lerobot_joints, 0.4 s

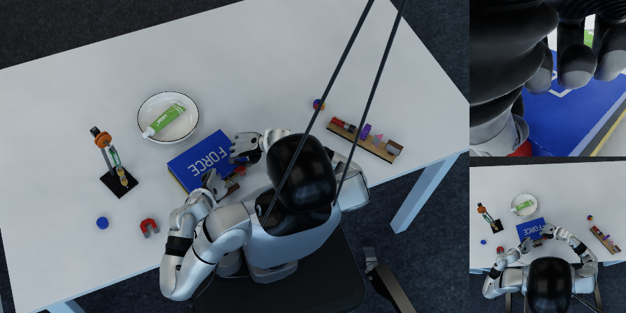R joints -25 -25 39 -10 -51 -15 45, 254 27 65, -35 25 -90, 47 88 7, 0, tips -42 85 123, -38 98 122, -32 75 77, -47 78 73, -57 80 60. L joints 23 42 0 -47 85 -45 -29, 198 140 63, 27 28 -92, 51 -85 -11, 41, tips 11 70 134, 10 125 131, 14 82 77, 29 84 75, 42 84 66. Camera -418 243 1305, 49 -14 -86, -28 -96 0
{"right_j1.pos": -25.0, "right_j2.pos": -24.8, "right_j3.pos": 39.3, "right_j4.pos": -10.0, "right_j5.pos": -50.8, "right_j6.pos": -14.6, "right_j7.pos": 44.8, "right_grip.pos": 0, "right_thumb_x.pos": -42.1, "right_thumb_y.pos": 84.9, "right_thumb_z.pos": 122.6, "right_index_x.pos": -38.0, "right_index_y.pos": 98.3, "right_index_z.pos": 122.5, "right_middle_x.pos": -32.5, "right_middle_y.pos": 75.1, "right_middle_z.pos": 77.3, "right_ring_x.pos": -47.2, "right_ring_y.pos": 77.9, "right_ring_z.pos": 73.0, "right_little_x.pos": -56.9, "right_little_y.pos": 80.5, "right_little_z.pos": 59.7, "left_j1.pos": 23.4, "left_j2.pos": 41.8, "left_j3.pos": 0.4, "left_j4.pos": -47.3, "left_j5.pos": 84.6, "left_j6.pos": -44.8, "left_j7.pos": -29.4, "left_grip.pos": 48, "left_thumb_x.pos": 11.3, "left_thumb_y.pos": 69.9, "left_thumb_z.pos": 133.7, "left_index_x.pos": 9.6, "left_index_y.pos": 124.7, "left_index_z.pos": 131.4, "left_middle_x.pos": 13.9, "left_middle_y.pos": 81.8, "left_middle_z.pos": 76.6, "left_ring_x.pos": 29.1, "left_ring_y.pos": 83.9, "left_ring_z.pos": 74.7, "left_little_x.pos": 42.4, "left_little_y.pos": 84.4, "left_little_z.pos": 66.2}

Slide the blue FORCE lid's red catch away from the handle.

{"right_j1.pos": -24.9, "right_j2.pos": -24.2, "right_j3.pos": 39.8, "right_j4.pos": -10.1, "right_j5.pos": -51.0, "right_j6.pos": -14.7, "right_j7.pos": 44.7, "right_grip.pos": 0, "right_thumb_x.pos": -42.1, "right_thumb_y.pos": 84.8, "right_thumb_z.pos": 122.6, "right_index_x.pos": -38.0, "right_index_y.pos": 98.1, "right_index_z.pos": 122.4, "right_middle_x.pos": -32.5, "right_middle_y.pos": 75.1, "right_middle_z.pos": 77.3, "right_ring_x.pos": -47.2, "right_ring_y.pos": 77.9, "right_ring_z.pos": 73.0, "right_little_x.pos": -56.9, "right_little_y.pos": 80.5, "right_little_z.pos": 59.7, "left_j1.pos": 23.7, "left_j2.pos": 41.8, "left_j3.pos": -0.1, "left_j4.pos": -47.3, "left_j5.pos": 84.9, "left_j6.pos": -44.8, "left_j7.pos": -29.1, "left_grip.pos": 49, "left_thumb_x.pos": 11.3, "left_thumb_y.pos": 69.9, "left_thumb_z.pos": 133.7, "left_index_x.pos": 9.6, "left_index_y.pos": 124.7, "left_index_z.pos": 131.4, "left_middle_x.pos": 14.0, "left_middle_y.pos": 81.8, "left_middle_z.pos": 76.6, "left_ring_x.pos": 29.1, "left_ring_y.pos": 83.9, "left_ring_z.pos": 74.7, "left_little_x.pos": 42.4, "left_little_y.pos": 84.4, "left_little_z.pos": 66.2}
